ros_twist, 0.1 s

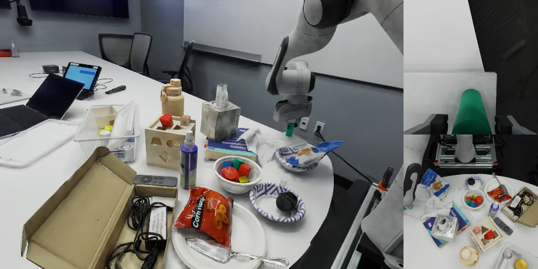R 447 -405 64, -14 1 -99, -31 -95 3, 44. Camera 81 568 459, 62 -64 -44, -70 -71 6

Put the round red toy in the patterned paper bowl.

twist: {linear: {x: 0.002, y: 0.004, z: 0.020}, angular: {x: 0.00, y: 0.00, z: 0.00}}
gripper: {position: 0.044}
